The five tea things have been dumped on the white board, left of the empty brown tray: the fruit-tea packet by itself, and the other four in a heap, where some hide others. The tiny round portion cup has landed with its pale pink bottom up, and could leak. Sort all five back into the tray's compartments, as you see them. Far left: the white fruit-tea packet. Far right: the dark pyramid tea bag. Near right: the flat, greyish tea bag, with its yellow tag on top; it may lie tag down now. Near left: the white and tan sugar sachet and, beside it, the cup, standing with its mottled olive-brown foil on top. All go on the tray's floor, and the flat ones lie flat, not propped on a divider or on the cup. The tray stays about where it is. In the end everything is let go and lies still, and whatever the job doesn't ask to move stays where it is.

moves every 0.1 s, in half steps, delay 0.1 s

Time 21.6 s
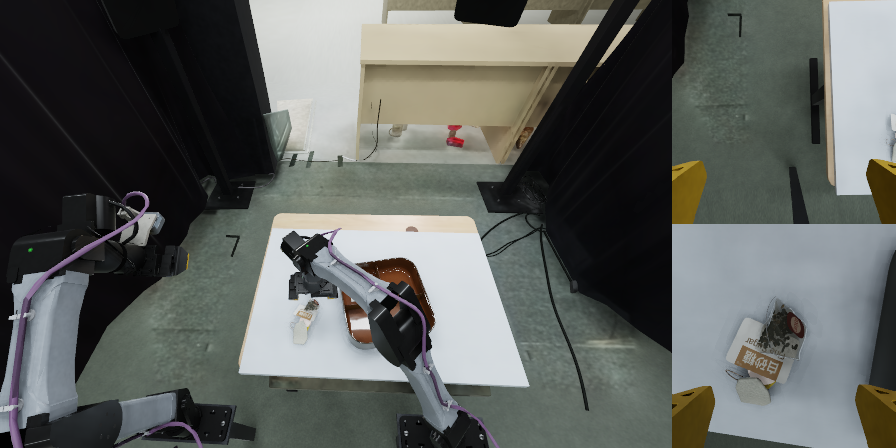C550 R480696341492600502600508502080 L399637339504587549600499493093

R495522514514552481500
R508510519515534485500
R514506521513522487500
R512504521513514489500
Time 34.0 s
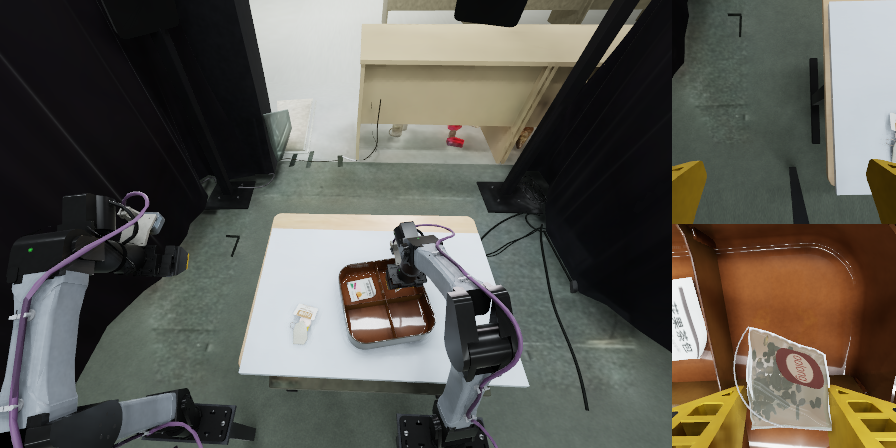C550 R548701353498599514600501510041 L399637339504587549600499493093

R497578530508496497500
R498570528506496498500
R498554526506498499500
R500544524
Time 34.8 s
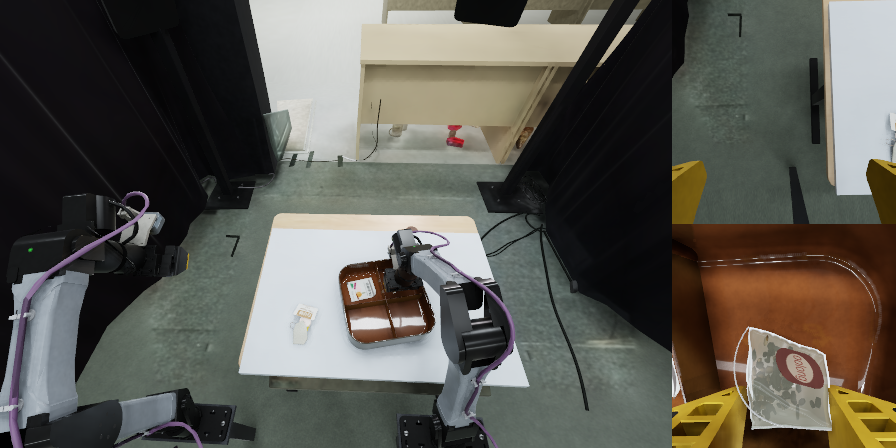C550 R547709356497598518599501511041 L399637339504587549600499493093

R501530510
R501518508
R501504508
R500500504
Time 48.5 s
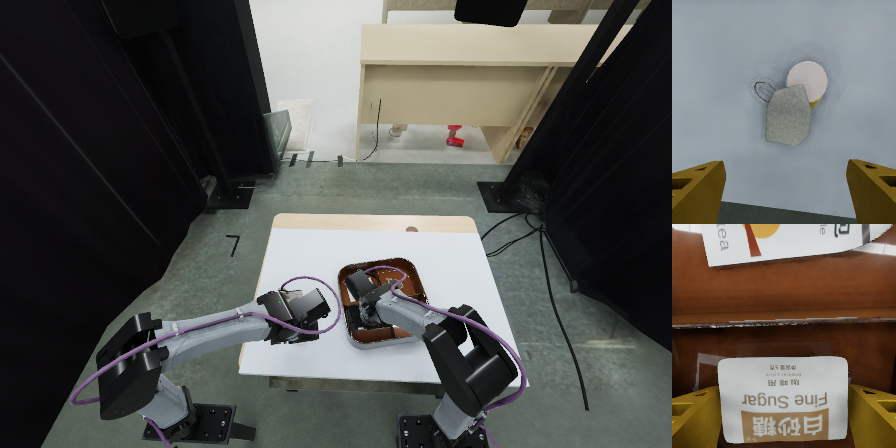C550 R521713330497598519599501512067 L471699318499597524599499512069

R502500524512500499500 L488514501503496508500
R502502520510500499500 L486514499503498510500
R501502516506500499500 L486514499503498510500
R501502508 L486512497501498510500
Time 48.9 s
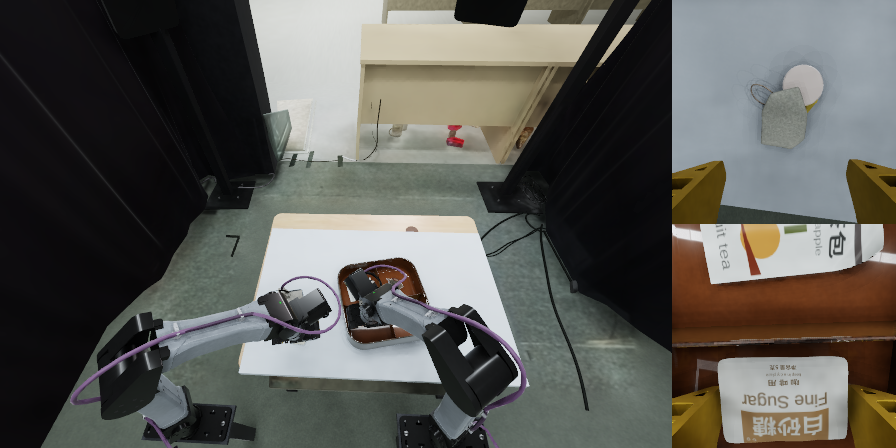C550 R521713332497597523599500512067 L471699319499597526599498513069

L488508499501498508500
L492504499
L496502498
L496500498
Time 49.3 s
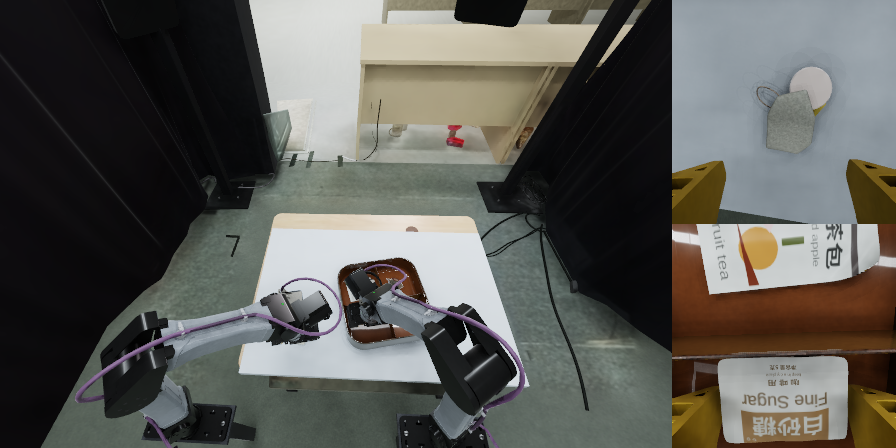C550 R521714333497597524599500512067 L470700319496596527599500514069

hold
hold
hold
hold
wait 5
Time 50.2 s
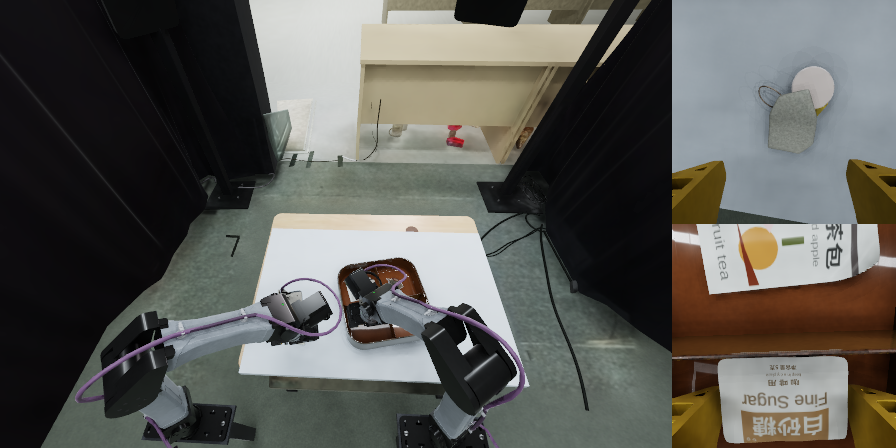C550 R521714333497597524599500512067 L470700319495596527599501514069

hold
hold
hold
R500500498500500500514 L504524502498508498500
R500500498500500500507 L508546503496514498500
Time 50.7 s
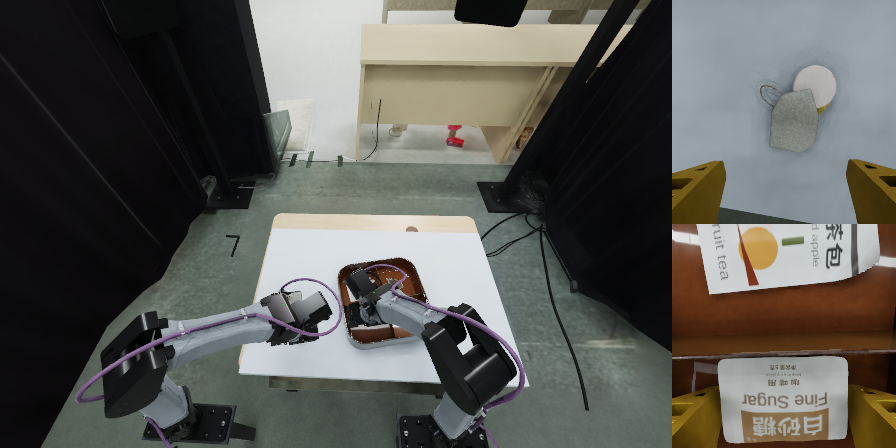C550 R521714333497597524599500512069 L470700319495596526599502514069

L510562503496516498500
L516564505498514494500
R502470500 L521548508499508490500
R502440500 L523536510501506488500
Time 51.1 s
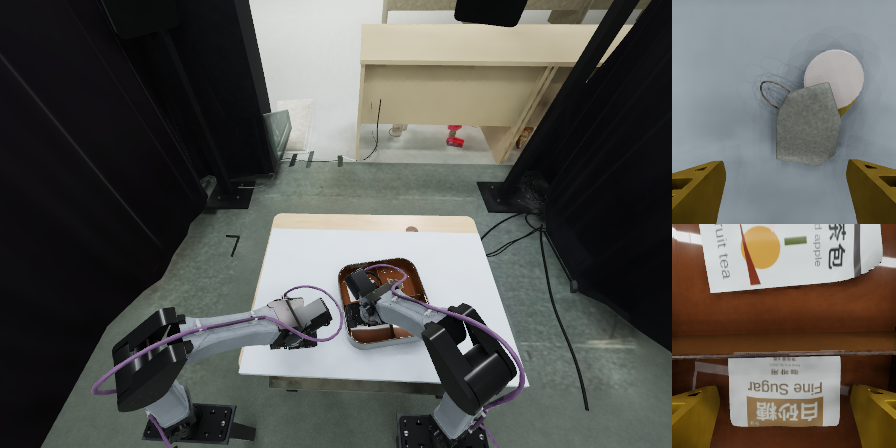C550 R521714333497597524599500513074 L468709317492597524599507508069

R500398502500500504500 L523526510503504488500
R498358504502500506500 L519522508501504488500
R502348502498496528500 L517522507501502490500
R509360489492492547500 L517522507501502490500
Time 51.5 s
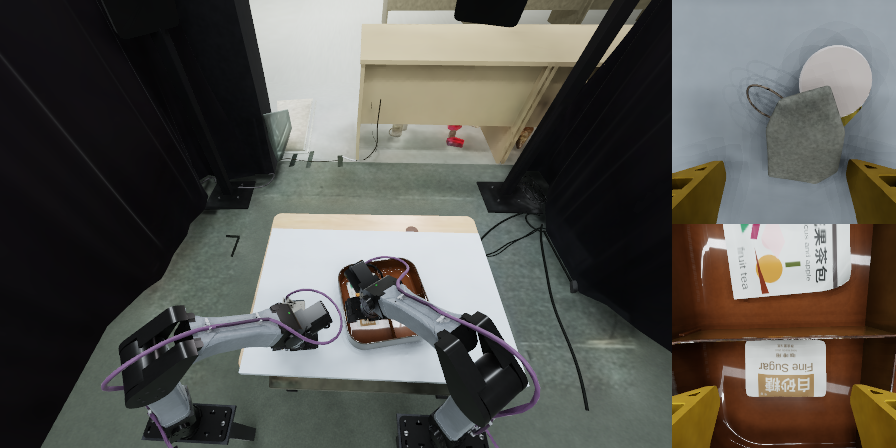C550 R521701334496597526599501512074 L469714318493597525600505507069

R518390474483486562500 L516516505499502492500
R505408467482480574500 L514510505499502492500
R487418469484474578495 L514504505499502492500
R478420472489472579495 L514504505499502492500
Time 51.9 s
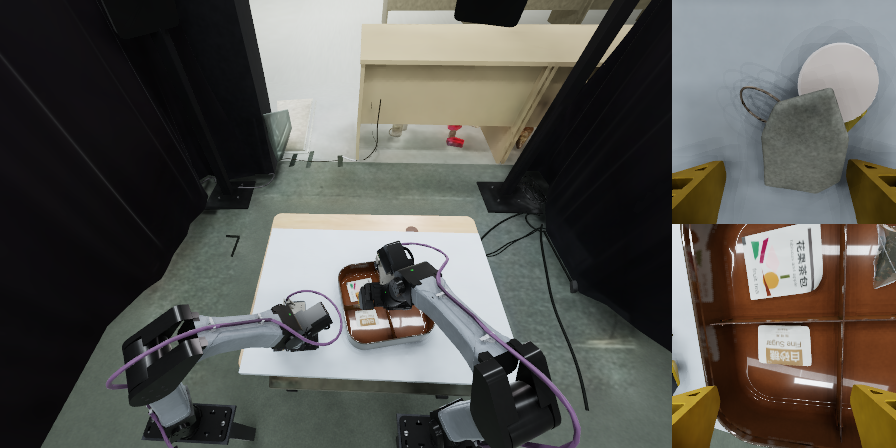C550 R528688334472594520596526510073 L469715318494597525600505507069

R470426476494474567500 L514504505499502492500
R470428480499476558500 L514504505499502492500
R469438487504482542500 L514504505499502492500
R473448492507486530500 L512504503499502492500
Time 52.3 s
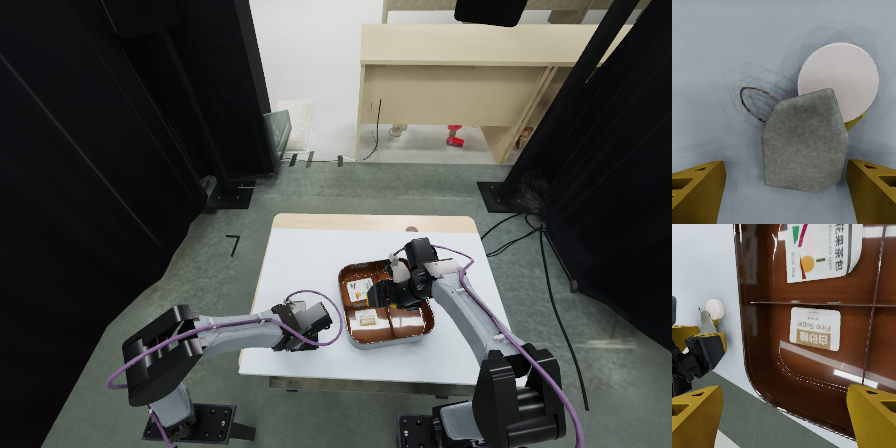C550 R528683331447584511585551513069 L469715318494597525600505507069

R476456496508490519500 L512504503499502492500
R480460500507492515500 L512504503499502492500
R484460499507494513500 L512504503499502492500
R484462499507494513500 L512504503499502492500
